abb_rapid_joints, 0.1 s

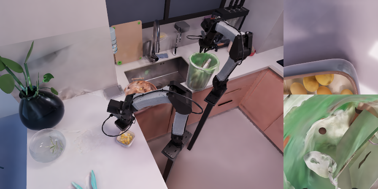R joints -30 81 78 -76 0 18, 236 -387 196, 17 -10 -98, -74 -67 -6, 29. L joints 30 92 61 -47 -1 28, 278 413 79, 18 12 -98, 5 -99 -11, 24. Camera -139 727 969, 43 -49 -76, -75 -66 0
T_ROB_R: MoveAbsJ [-30.2,80.8,77.7,-75.7,0.0,17.9], vmax, fine, tool0;
T_ROB_R: g_MoveTo 29.1;
T_ROB_L: MoveAbsJ [29.7,92.0,61.2,-46.8,-0.9,27.5], vmax, fine, tool0;
T_ROB_L: g_MoveTo 24.0;

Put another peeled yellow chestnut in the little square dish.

T_ROB_R: g_MoveTo 28.8;
T_ROB_L: MoveAbsJ [14.8,94.5,65.4,-51.5,-2.1,18.8], vmax, fine, tool0;
